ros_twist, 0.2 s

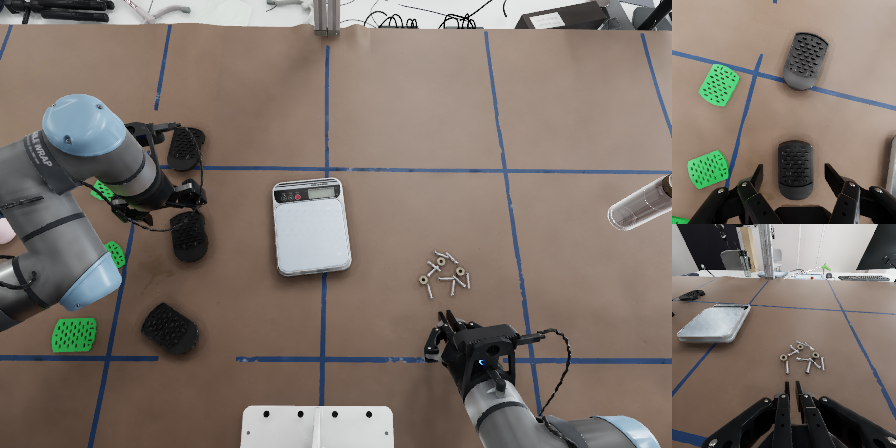R 272 -229 49, 70 10 -71, 15 -99 1, 13. L 465 284 61, 0 0 -100, 25 -97 0, 88. Camera 192 -21 786, 33 -1 -94, 0 -100 1

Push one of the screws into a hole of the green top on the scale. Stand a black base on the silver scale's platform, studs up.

right_twist: {linear: {x: 0.069, y: 0.022, z: -0.034}, angular: {x: 0.00, y: 0.00, z: 0.03}}
right_gripper: {position: 0.013}
left_twist: {linear: {x: -0.030, y: -0.024, z: -0.027}, angular: {x: 0.00, y: 0.00, z: -0.05}}
left_gripper: {position: 0.088}
